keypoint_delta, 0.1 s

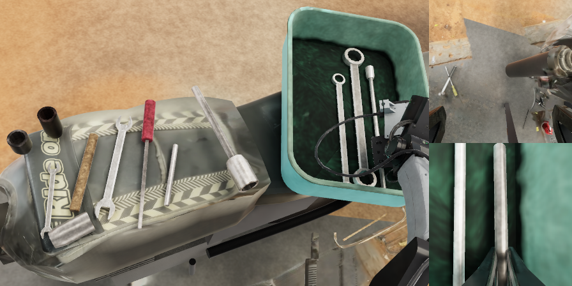R 503 721 395, 46 77 45, 87 -48 -6, 12. L -410 583 119, -13 89 44, 97 1 25, 98. Camera 752, 12 88 46, 99 -13 0

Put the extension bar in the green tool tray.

R497500493515491501493503502 L500500500
